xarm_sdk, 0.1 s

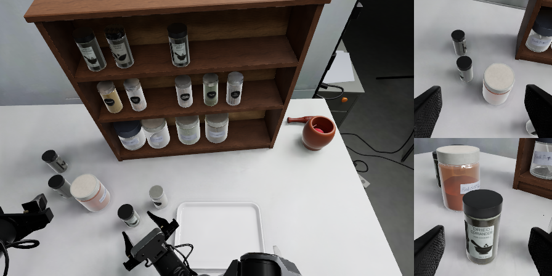R 225 188 78, 76 63 -18, 64 -77 0, 74. L 206 362 312, 79 18 -59, 23 -97 2, 74. Camera 9 -3 778, 58 -2 -81, -6 -100 -2
right.set_servo_cartesian([225.3, 187.7, 78.1, -178.8, -79.6, 38.5])
right.set_gripper_position(634)
left.set_servo_cartesian([205.7, 362.5, 312.2, 178.5, -53.7, 14.7])
left.set_gripper_position(627)

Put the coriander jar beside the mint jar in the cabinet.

right.set_servo_cartesian([223.6, 191.9, 71.1, -179.6, -79.4, 39.5])
right.set_gripper_position(627)
left.set_gripper_position(633)
